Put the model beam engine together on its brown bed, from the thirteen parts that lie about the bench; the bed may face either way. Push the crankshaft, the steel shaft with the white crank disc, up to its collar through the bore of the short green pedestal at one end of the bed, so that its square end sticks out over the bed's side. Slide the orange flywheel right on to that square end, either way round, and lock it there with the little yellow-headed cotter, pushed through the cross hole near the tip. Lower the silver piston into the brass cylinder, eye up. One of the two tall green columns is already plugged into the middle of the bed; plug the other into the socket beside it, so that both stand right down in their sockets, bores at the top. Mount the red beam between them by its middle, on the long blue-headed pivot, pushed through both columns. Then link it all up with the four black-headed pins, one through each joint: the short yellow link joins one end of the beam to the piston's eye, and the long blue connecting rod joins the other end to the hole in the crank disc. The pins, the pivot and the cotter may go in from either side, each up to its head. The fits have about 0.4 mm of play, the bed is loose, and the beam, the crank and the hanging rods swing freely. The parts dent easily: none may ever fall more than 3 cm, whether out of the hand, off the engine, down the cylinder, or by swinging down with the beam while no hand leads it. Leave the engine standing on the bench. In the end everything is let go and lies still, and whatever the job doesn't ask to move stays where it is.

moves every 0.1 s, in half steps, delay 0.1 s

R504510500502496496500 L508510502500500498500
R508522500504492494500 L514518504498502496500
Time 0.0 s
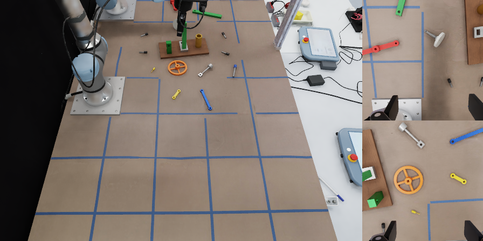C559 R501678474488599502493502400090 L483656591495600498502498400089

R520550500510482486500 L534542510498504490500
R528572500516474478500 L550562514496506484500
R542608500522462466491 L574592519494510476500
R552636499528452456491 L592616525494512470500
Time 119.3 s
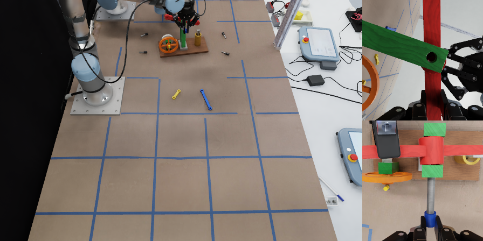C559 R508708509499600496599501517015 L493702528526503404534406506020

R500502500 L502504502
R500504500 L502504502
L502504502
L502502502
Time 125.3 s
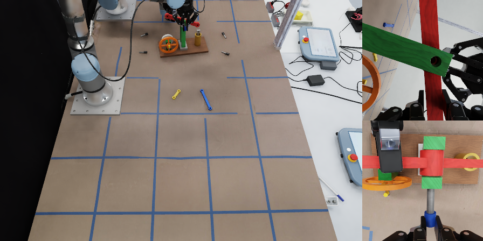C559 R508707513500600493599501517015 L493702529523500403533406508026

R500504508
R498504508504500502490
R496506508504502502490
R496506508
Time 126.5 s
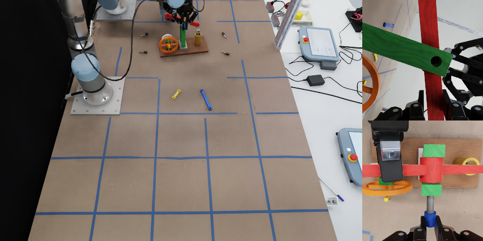C559 R507707516500600494599501516015 L493702529523500403533406508026

hold
hold
hold
hold
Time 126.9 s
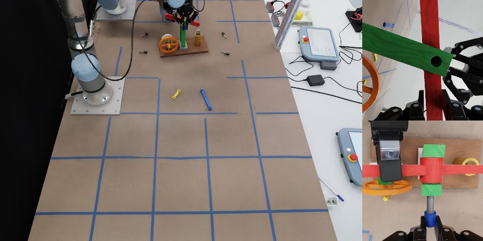C559 R507708516500600494599501517015 L493702529523500403533406508026

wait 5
R500498502
R500498504
R500496506
R500496508
R500496508
R500498508
R500498506
R500498506502502500490
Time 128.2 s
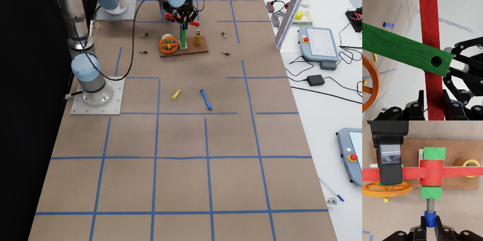C559 R507708517500600493599501517015 L493702529523500403533406508026

R502500504504502500490
R502500504
R502500504506500500490
R502502502506500500490
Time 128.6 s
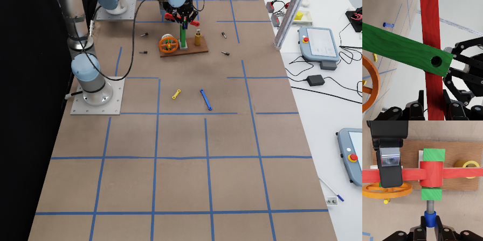C559 R507708517500600494599501516015 L493702529523500403533406508026

R500500502
R500500500498500500490
R498498500
R498498502494500498490
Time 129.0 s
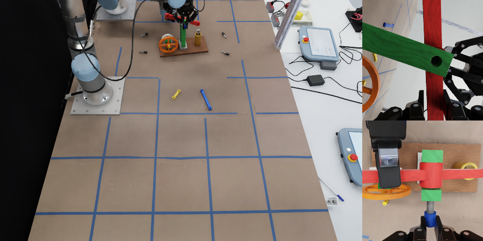C559 R507708518500600497599501516015 L493702529523500403533406508026

hold
R502500502500500500490
R500502502
R500502502506500502490
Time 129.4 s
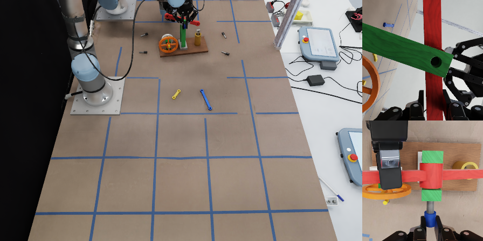C559 R507707518500600495599501516015 L493702529523500403533406508026

R500502504502500500490
R500500504498500500490
hold
R500500502498500500490
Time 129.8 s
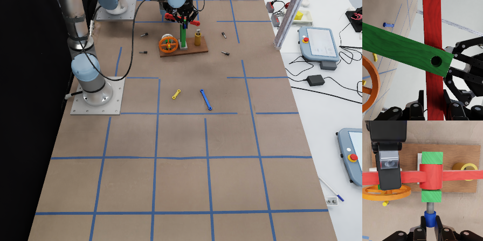C559 R507708518500600496599501516015 L493702529523500403533406508026

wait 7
R498502500
R498502500502502500490
R498502502
R500502504504500500490
R500502506502498500490
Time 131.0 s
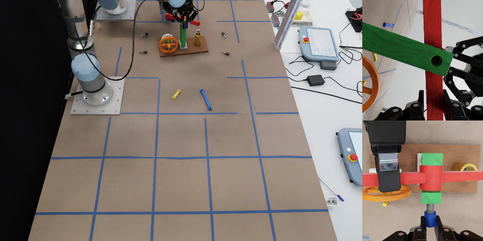C559 R507708518500600496599501516015 L493702529523500403533406508026

R500500506
R500500506502498500490
R498500506504500500490
R498500508
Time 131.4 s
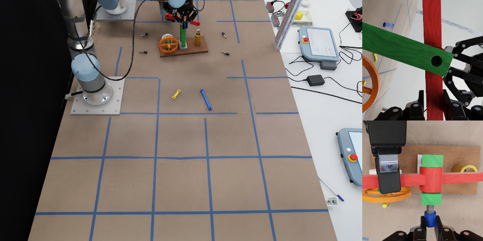C559 R507708519500600497599501516015 L493702529523500403533406508026

R498500508504502500490
R498500506502504500490
R498498506
R498498508498504500490
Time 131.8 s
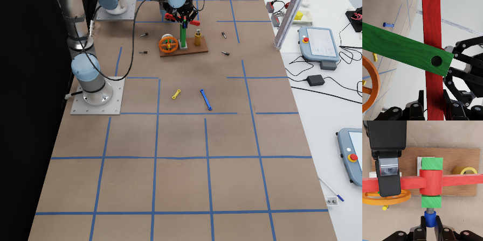C559 R507708520500600498599501516015 L493702529523500403533406508026

R498498508
R498498508496502500490
R500498506496500500490
R500498508496498500490
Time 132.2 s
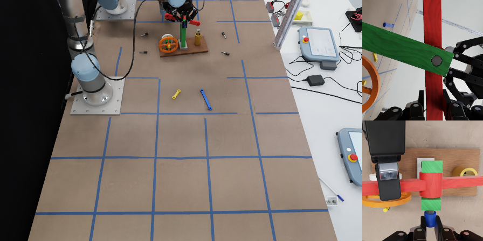C559 R507708521500600497599501514015 L493702529523500403533406508026

R500498506
R500498508498496500490
R500500508500496500490
R500500510502494500490
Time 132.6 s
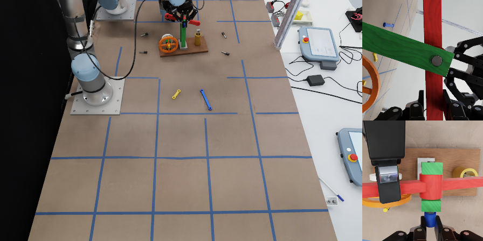C559 R507708521499600496599501515015 L493702529523500403533406508026

R500500508
R500500510504498500490
R500500508
R498500508504502500490
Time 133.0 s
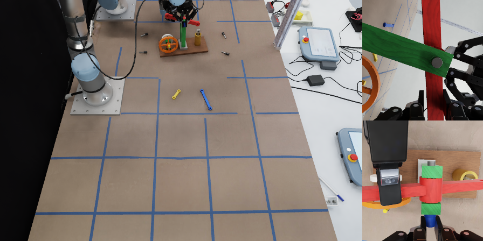C559 R507708522499600497599501517015 L493702529523500403533406508026

R498500508
R498500506
R498498504498502500490
R498498502
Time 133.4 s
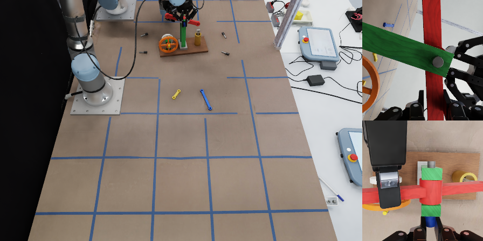C559 R507708523499600498599501516015 L493702529523500403533406508026

R498498502
hold
hold
hold
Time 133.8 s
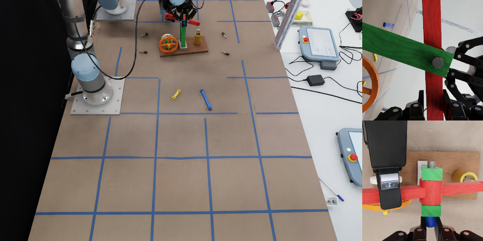C559 R506708523499600497599501515015 L493702529523500403533406508026

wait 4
R502500500
R502500498
R502500496
R502500494
R502500492
R502500492
R500500494
R500502496
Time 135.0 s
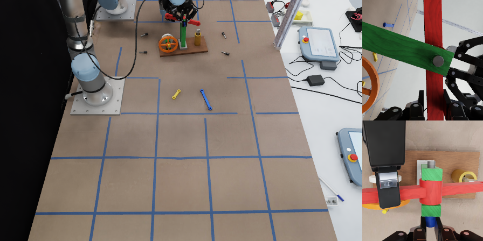C559 R507708523499600497599501516015 L493702529523500403533406508026

R498502496
hold
R498500498500500500514
R498500498500500500514
R500500500500500500514
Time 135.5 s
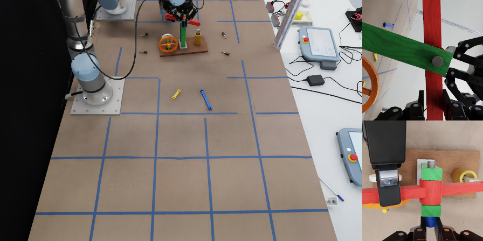C559 R507708522499600497599501516015 L493702529523500403533406508026

R500500500500500500514
R500500500500500500509 L500500500500500500514
L500500500500500500514
L500500500500500500514
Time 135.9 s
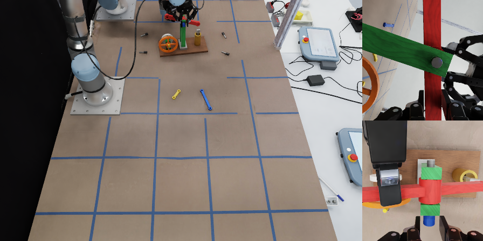C559 R506708522499600497599501516029 L493702529523500403533406508026

L500500500500500500514
L500500500500500500506
hold
hold
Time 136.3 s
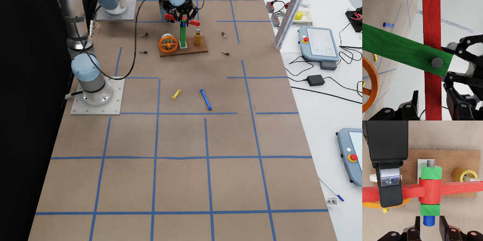C559 R506708522499600497599501516029 L493702529523500403533406508040

R500492500 L498500506502496500500
R500484502 L498500514504490500500
R500464502 L494498530508478502500
R502446502 L492496548512468502500
R502434502 L491496560514460504500
R502426504 L489498568516454504500
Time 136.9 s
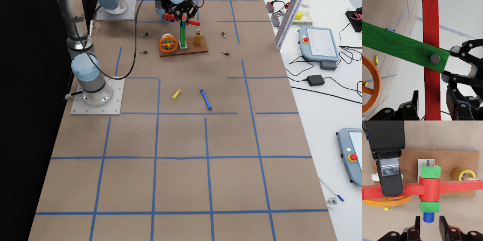C559 R506705522499600497599501516029 L492702532530502405533406508040

R500432504 L489498562514458504500
R500442504 L491498552512466504500
R500460502 L492498536508476502500
R500474502 L496498522506486502500
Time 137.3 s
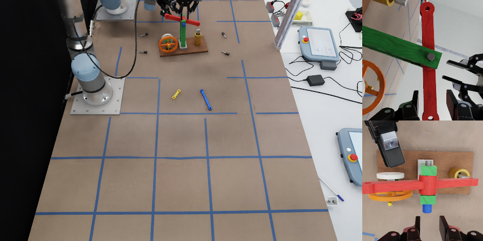C559 R507697522499600497599501516029 L491702539546508411533406508040

R500486502 L498500512504492500500
R500492502 L500500506
R500496502
hold
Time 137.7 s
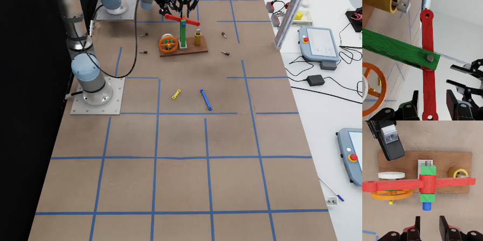C559 R507695522499600497599501516029 L490702541550510414533406508040

hold
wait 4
R498508488498502500500 L506502504500500504500
R498514478496506502500 L510506508500498508500
R494532450490512504500 L526512518502496520500
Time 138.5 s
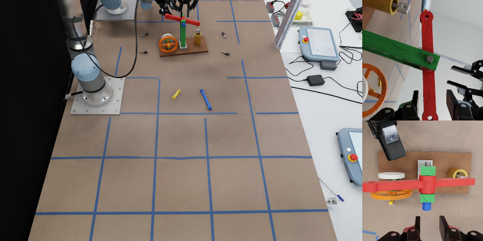C559 R507694522499600497599501515029 L491702541550511414533406508040

R491548426486520506500 L538518526504492528500
R487570390478528508500 L558528539508488544500
R485588362474536512500 L573538551513486554500
R482604338468542512500 L589546559515482566500
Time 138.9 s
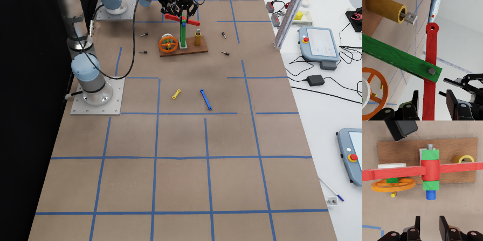C559 R506699514497600491600504508029 L495704544551518416544410507040

R478614322464546512500 L599552565517480576500
R476620312460548512500 L611558559517476584500
R476626306458548512500 L619562553519470590500
R474626304456548510500 L630566533523462596500
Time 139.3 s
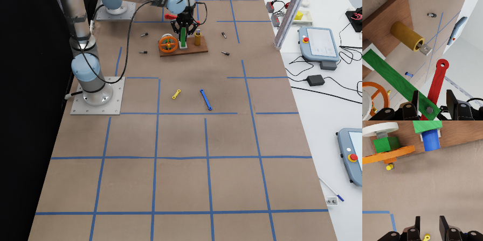C559 R504712494489597478599508489029 L508710552550538422568427507040

R474626304456548508500 L638570515525456600500
R474624306456546506505 L648572491529446600500
R474622310456546504505 L654574472533438600500
R476610330460540502505 L656576448537430594500
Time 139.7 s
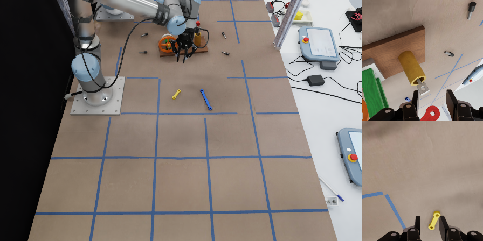C559 R501727471480591464594508467029 L525719555541564435590459516040

R479598348464536502505 L655576432541424590500
R481578380470528502500 L651572411543422580495
R485560408478520502500 L645570393545420572495
R489540440484514502500 L637566375545424562494
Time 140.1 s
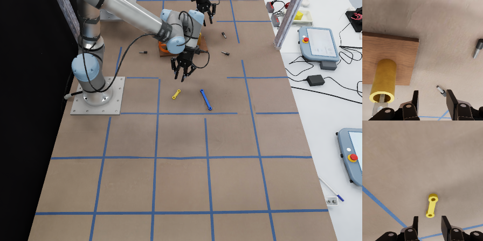C559 R499739452473585454588502453034 L544728548527587458591491540040

R492524464492508502500 L629564361545426554490
R494514480496504500500 L615558359542432546500
R496508490 L605554359540436542500
R496506494 L587546377534446534500
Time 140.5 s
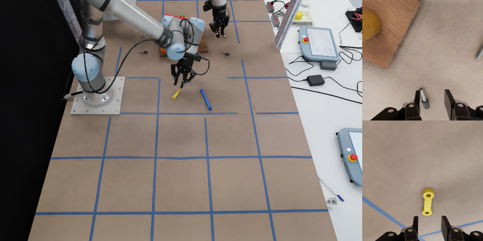C559 R498742447471582452586500449034 L561736532514597482575502566033

R498504496 L571540393530454528500
R498504498 L551532419522466520500
L535524442516476516500
L522516462510484510500
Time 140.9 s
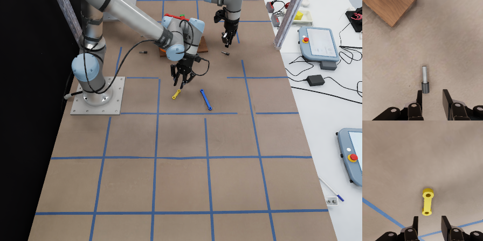C559 R498742446471582451586500448034 L570740519504600496560501580029

L512512478506492506500
L504508486504496504500
L502506492
L500506494
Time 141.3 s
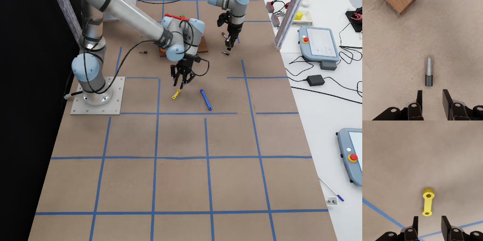C559 R498743446471582451586500449034 L572741516501600500556500583029

L500504496
L498504498
hold
hold
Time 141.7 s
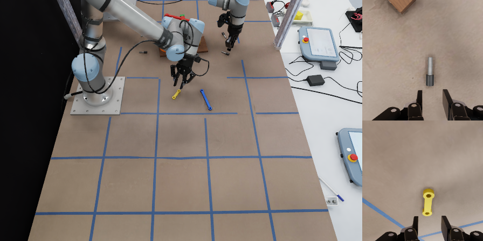C559 R498743446471582451586500449034 L572742516500600500556500583029

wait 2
R500504498 L500506500
R498510496 L500512500
R496520490 L502522500500502498500
R492530486 L502534500
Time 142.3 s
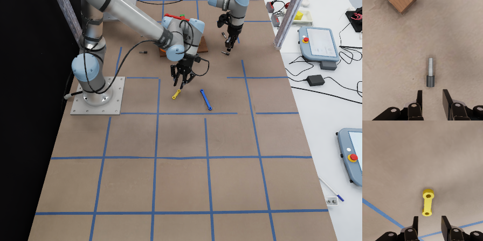C559 R498743446471582451586500449034 L572743516500600500556500583029

R488540482 L500546500500504500500
R486548478498500502500 L500554500
R486546480 L500554500
R486544480 L500550500
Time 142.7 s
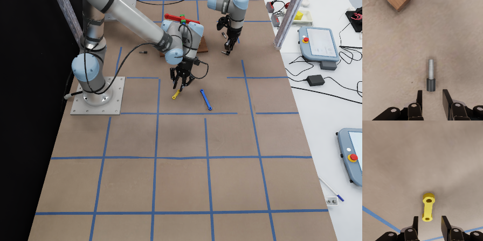C559 R497747444471582451586500449034 L572748516500600500557499582029

R490536484 L500540500
R492528486 L500530500
R494518490500500500466 L500520500500502500470
R494512494500500500466 L502512500500500500470
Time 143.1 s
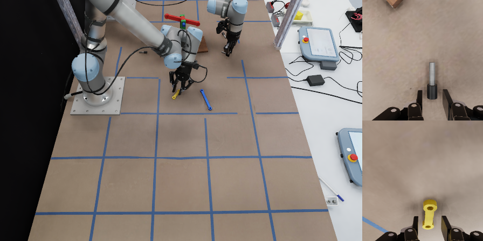C559 R496752442470582451586500449034 L572753516500600501557499582029

R496508496500500500466 L502508500500500500470
R496504498 L502504500
R498504498500500500480 L502502500498500500479
R498502498500500500490 L502500500498500500487
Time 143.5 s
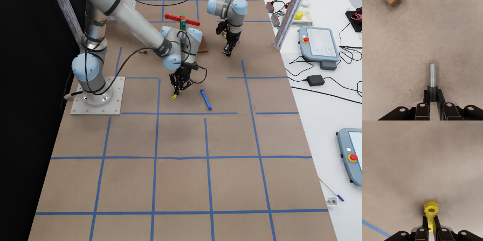C559 R496752442471582451586500449011 L572754516500600501558500582013

R498502498500500500490 L500500500498500500487
R498502498500500502490 L500502500500500500487
hold
hold
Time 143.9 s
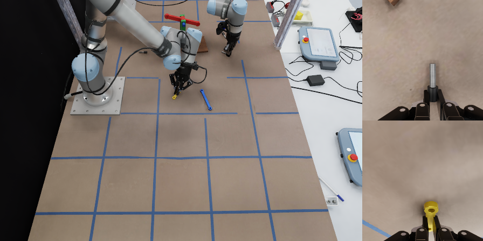C559 R496752442471582451586500449011 L572754515500600500558500582013

R496502498
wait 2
R498496500 L500494502
R498490500 L500488500
R500476506502500500490 L496474504500496500490
R506464512506500500490 L496460504500492500490
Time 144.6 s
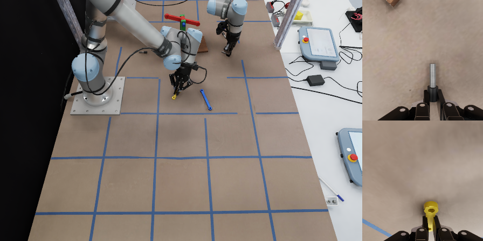C559 R495752442470582451586501449011 L572754516500600500558500582013

R518448534518496500490 L488442514498480500490
R527440554528494502490 L482426522498466500490
R541434586544488504490 L470420536496446500490
R553432613558486503490 L462416546496428500490
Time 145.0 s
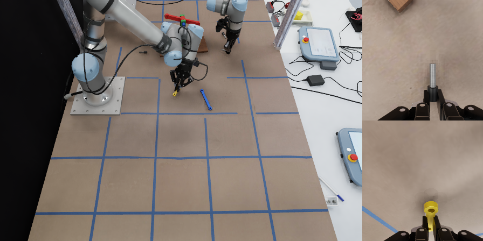C559 R497747445470585456586504450011 L571749517500600500551500586013

R567434643572482503490 L451416558496410500490
R578438665582478503490 L445416567494396500490
R586440679590476501490 L439418573494388500490
R590440687594474497490 L437420577494382500490
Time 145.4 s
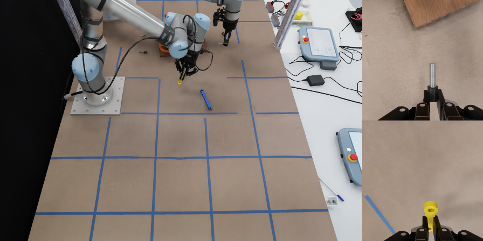C559 R504740461471593479589519459011 L565740524500600499519501598013

R592440691596474493490 L435420579494380502490
R592440693596474489490 L433422581494378502490
R594440693596474483490 L433422581494378504490
R594440693596476479490 L433422581494378504490
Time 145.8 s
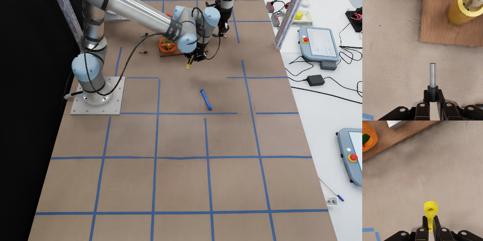C559 R515733484473595514593530479011 L558731533500600497469503595013

R594440693596476473490 L433422581494378504490
R594438693596478469490 L433424581494376504490
R592440689592480465490 L433424581494376506490
R588440685588484465490 L431424581492376506490
